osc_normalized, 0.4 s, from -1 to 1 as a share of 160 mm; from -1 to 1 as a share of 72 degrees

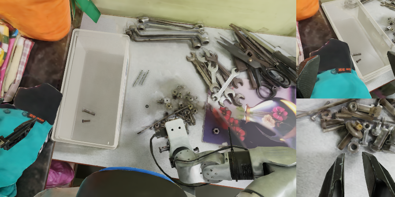R 172 -67 17, 43 18 -89, 39 -92 0, 20. L 158 279 263, 74 -33 -59, -37 -93 5, 82. Camera 98 -2 722, 26 4 -96, 14 -99 0

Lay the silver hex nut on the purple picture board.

[0.037, 0.011, -0.012, 0.000, 0.000, 0.000, 0.52, 0.000, 0.000, 0.000, 0.000, 0.000, 0.000, -1.00]
